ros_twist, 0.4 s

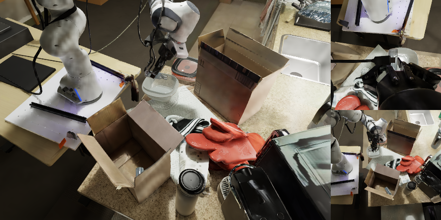R 300 143 179, -41 -23 -88, -16 97 -18, 32. Camera 652 -551 845, -25 59 -77, 92 39 0

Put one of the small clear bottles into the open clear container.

twist: {linear: {x: -0.007, y: 0.027, z: -0.023}, angular: {x: 0.00, y: 0.00, z: 0.00}}
gripper: {position: 0.000}
